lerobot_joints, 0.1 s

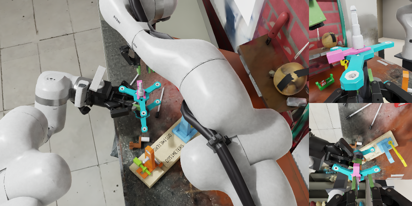R joints 20 35 -14 -59 14 79 8, 634 -66 333, -27 6 -96, 3 -100 -7, 25. L joints 16 59 -26 -74 -54 79 129, 581 -45 219, -50 -87 0, -87 50 0, 22. Camera 2 62 1208, 50 -13 -86, -25 -97 0
{"right_j1.pos": 19.8, "right_j2.pos": 35.4, "right_j3.pos": -13.7, "right_j4.pos": -59.1, "right_j5.pos": 14.0, "right_j6.pos": 78.6, "right_j7.pos": 7.7, "right_grip.pos": 29, "left_j1.pos": 15.7, "left_j2.pos": 58.7, "left_j3.pos": -25.7, "left_j4.pos": -74.2, "left_j5.pos": -54.2, "left_j6.pos": 78.5, "left_j7.pos": 128.9, "left_grip.pos": 25}

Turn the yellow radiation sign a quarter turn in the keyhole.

{"right_j1.pos": 17.4, "right_j2.pos": 34.2, "right_j3.pos": -12.2, "right_j4.pos": -62.2, "right_j5.pos": 14.9, "right_j6.pos": 79.5, "right_j7.pos": -3.0, "right_grip.pos": 29, "left_j1.pos": 15.5, "left_j2.pos": 58.6, "left_j3.pos": -25.4, "left_j4.pos": -74.3, "left_j5.pos": -54.4, "left_j6.pos": 78.5, "left_j7.pos": 123.9, "left_grip.pos": 0}
